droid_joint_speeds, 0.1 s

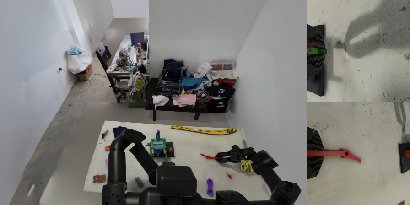R joints -37 -78 63 -73 -38 -23 66, 378 -388 13, 8 69 -72, 100 -10 1, 12. L joints -94 13 -127 -139 -51 53 -92, 302 -7 54, 49 5 -87, -10 100 0, 11. Camera -62 75 1182, 63 3 -77, 7 -100 1

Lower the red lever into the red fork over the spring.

[-0.21, -0.29, -0.09, -0.62, 0.08, 0.29, 0.22, 1.00, -0.02, 0.08, 0.03, 0.03, 0.09, -0.11, 0.09, 1.00]
